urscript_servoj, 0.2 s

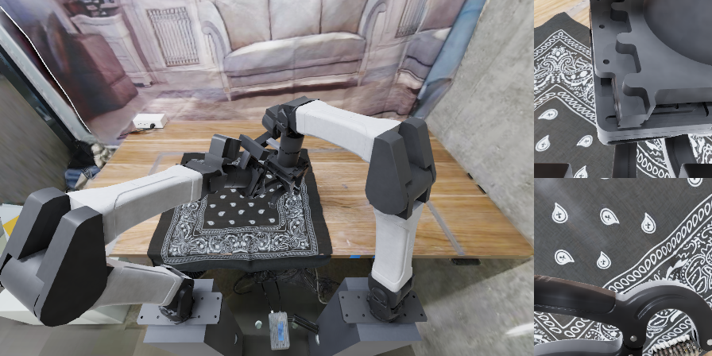R joints 35 110 99 -72 -2 -13, 289 -52 121, 9 9 -99, 75 -66 0, 36. L joints -27 73 45 -11 19 14, 289 54 116, 52 -62 -59, -76 -65 1, 16. Camera -144 25 618, 69 1 -72, 0 -100 -2
servoj([0.6155, 1.9206, 1.7292, -1.2544, -0.0270, -0.2259]) # right
rq_move(131) # right
servoj([-0.4672, 1.2752, 0.7851, -0.1872, 0.3256, 0.2391]) # left
rq_move(198) # left

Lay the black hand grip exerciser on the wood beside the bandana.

servoj([0.6145, 1.9207, 1.7206, -1.2570, -0.0279, -0.2269]) # right
servoj([-0.4645, 1.2748, 0.7898, -0.1874, 0.3304, 0.2401]) # left
rq_move(255) # left
